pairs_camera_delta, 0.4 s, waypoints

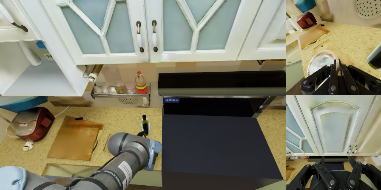R 567 -221 235, 13 -29 95, 99 -1 -14, 88. L -79 394 1262, -57 15 81, 71 -40 58, 12. Camera 1292, -11 -64 -76

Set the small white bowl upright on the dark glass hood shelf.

L: position x=+99 y=-82 z=-63 rotation rx=+3.2 ry=+6.3 rz=+12.9 grip=-11
